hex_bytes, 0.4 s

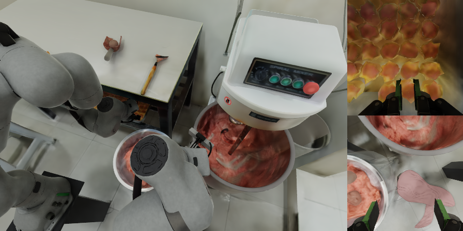R 45 591 142, 25 95 16, 73 -8 -68, 88. L -241 876 525, 12 92 37, 96 0 -29, 21. Camera 1353, 0 85 52, 100 0 0

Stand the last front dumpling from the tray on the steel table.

80080080080080080000480B7FD7E78038017F9C13
